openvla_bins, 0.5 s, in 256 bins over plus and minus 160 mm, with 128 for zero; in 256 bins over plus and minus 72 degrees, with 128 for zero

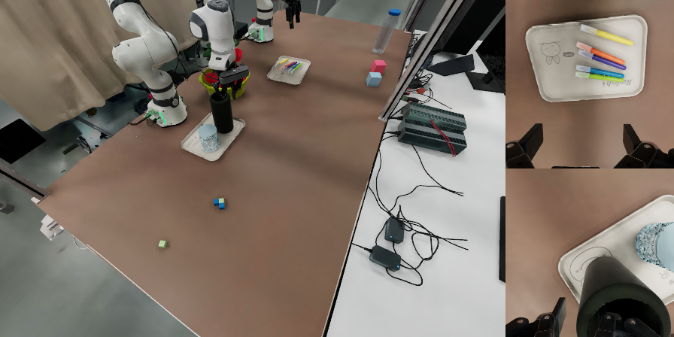R -105 -322 961, 2 59 81, -86 43 -29, 40. L 239 -807 1188, 25 66 71, 48 -72 50, 88. Camera 765, -2 -58 -81

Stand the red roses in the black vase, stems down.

127 93 79 129 128 128 245 128 128 128 128 128 128 255
